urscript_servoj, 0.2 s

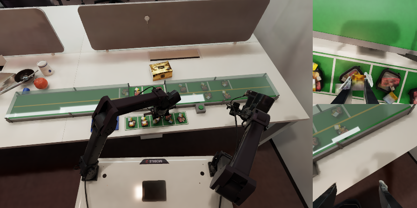R joints -35 51 48 -46 -7 -6, 225 -434 167, 57 -28 -77, -44 -90 0, 57. L joints -56 122 100 -60 -18 -69, 288 -34 46, 27 6 -96, 25 -97 1, 19. Camera -166 0 866, 54 -2 -84, -3 -100 1
servoj([-0.6073, 0.8833, 0.8306, -0.8021, -0.1163, -0.1064]) # right
rq_move(89) # right
servoj([-0.9748, 2.1237, 1.7420, -1.0488, -0.3109, -1.2030]) # left
rq_move(201) # left

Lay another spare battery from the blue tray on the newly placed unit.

rq_move(87) # right
servoj([-1.0076, 2.2013, 1.8805, -1.1258, -0.3269, -1.2425]) # left
rq_move(255) # left
